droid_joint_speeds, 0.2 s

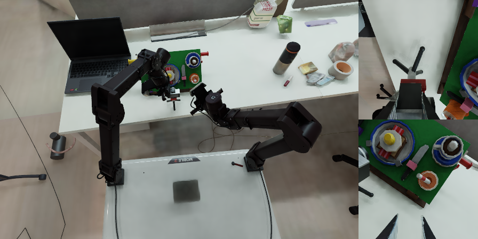R joints 42 77 28 26 24 -13, 322 -104 120, 88 26 -40, 41 -84 35, 26. L joints -33 119 106 -69 10 -123, 349 43 112, 0 -26 -97, 100 1 0, 26. Camera -198 31 886, 46 -3 -89, -10 -100 -2

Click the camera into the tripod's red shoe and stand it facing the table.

[0.00, 0.00, 0.00, 0.00, 0.00, 0.00, 0.71, -0.02, 0.00, -0.10, 0.11, -0.01, -0.06, 1.00]
